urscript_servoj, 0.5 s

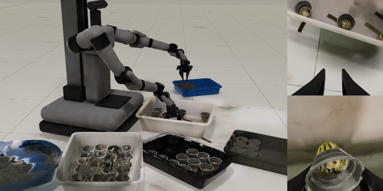R joints -21 -15 -69 -52 -54 62 -54, 432 83 45, 25 -19 -95, 97 10 24, 55. L joints 12 80 15 -89 25 -7 -77, 394 462 223, 21 -54 -82, -93 -37 0, 22. Camera 890 -1644 893, -33 88 -34, 94 35 0
servoj([-0.3749, -0.2659, -1.2028, -0.9024, -0.9488, 1.0754, -0.9427]) # right
rq_move(98) # right
servoj([0.2158, 1.3894, 0.2586, -1.5570, 0.4293, -0.1164, -1.3439]) # left
rq_move(193) # left

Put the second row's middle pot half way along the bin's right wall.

servoj([-0.4139, -0.2275, -1.2675, -0.9996, -0.9196, 1.1503, -1.0052]) # right
rq_move(56) # right
rq_move(191) # left
